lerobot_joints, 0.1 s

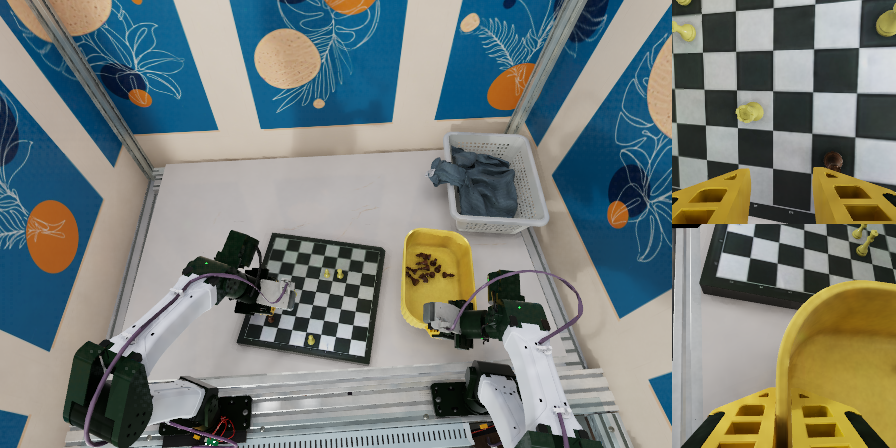R joints -10 45 28 -62 -47 -93, 142 -209 103, 26 70 -67, 96 -15 21, 5. L joints -24 75 50 -47 17 78, 231 152 100, 15 -39 -91, -95 20 -24, 29. Camera -138 4 954, 55 -1 -83, -5 -100 -2
{"right_j1.pos": -10.1, "right_j2.pos": 45.4, "right_j3.pos": 28.0, "right_j4.pos": -62.1, "right_j5.pos": -47.3, "right_j6.pos": -93.0, "right_grip.pos": 5, "left_j1.pos": -23.6, "left_j2.pos": 75.2, "left_j3.pos": 50.1, "left_j4.pos": -46.7, "left_j5.pos": 16.9, "left_j6.pos": 78.0, "left_grip.pos": 31}

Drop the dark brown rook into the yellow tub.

{"right_j1.pos": -10.1, "right_j2.pos": 45.4, "right_j3.pos": 28.0, "right_j4.pos": -62.1, "right_j5.pos": -47.3, "right_j6.pos": -93.0, "right_grip.pos": 0, "left_j1.pos": -22.3, "left_j2.pos": 72.4, "left_j3.pos": 47.2, "left_j4.pos": -49.3, "left_j5.pos": 19.1, "left_j6.pos": 80.9, "left_grip.pos": 32}
